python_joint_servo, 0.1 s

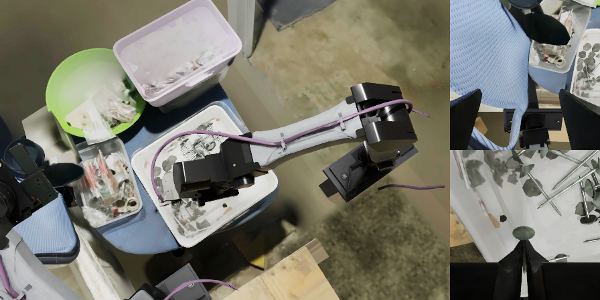R joints 68 108 79 -43 -2 -3, 140 50 77, 8 30 -95, 95 -32 -2, 2. L joints 11 86 110 -87 5 10, 277 354 316, 46 -1 -89, 0 -100 1, 87. Camera 15 117 1022, 20 -13 -97, -56 -83 0
right.servo_j([1.190, 1.882, 1.381, -0.756, -0.034, -0.049])
right.gripper.move(0.002)
left.servo_j([0.189, 1.508, 1.919, -1.518, 0.093, 0.167])
left.gripper.move(0.087)

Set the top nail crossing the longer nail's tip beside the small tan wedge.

right.servo_j([1.215, 1.832, 1.237, -0.658, 0.064, 0.183])
right.gripper.move(0.000)
